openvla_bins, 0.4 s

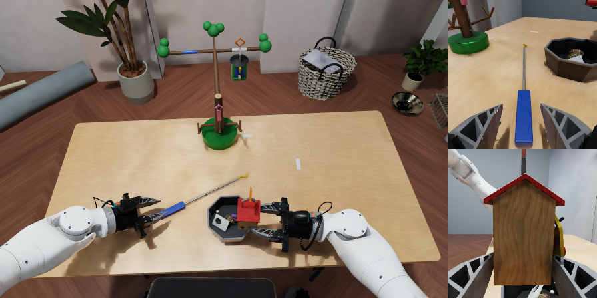R 77 188 889, -100 -10 2, 9 -82 56, 50. L -188 182 1005, 79 -11 61, 49 71 -50, 39. Camera 974, -1 -57 -82

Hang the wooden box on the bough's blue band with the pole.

128 128 128 128 128 128 28 136 135 142 130 130 127 124
